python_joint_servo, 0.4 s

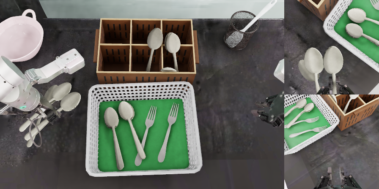R joints 69 78 -82 -96 49 23 45, 441 -278 163, 30 57 -76, 88 -47 0, 18. L joints -93 56 107 -98 -74 62 -12, 435 245 124, 15 -15 -98, -73 -68 -1, 7. Camera 152 4 873, 41 2 -91, 2 -100 -1
right.servo_j([1.210, 1.364, -1.440, -1.678, 0.862, 0.403, 0.789])
right.gripper.move(0.018)
left.servo_j([-1.626, 0.978, 1.863, -1.714, -1.293, 1.080, -0.208])
left.gripper.move(0.007)

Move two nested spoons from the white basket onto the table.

right.gripper.move(0.019)
left.servo_j([-1.679, 0.944, 2.079, -1.542, -0.931, 0.792, -0.594])
left.gripper.move(0.000)
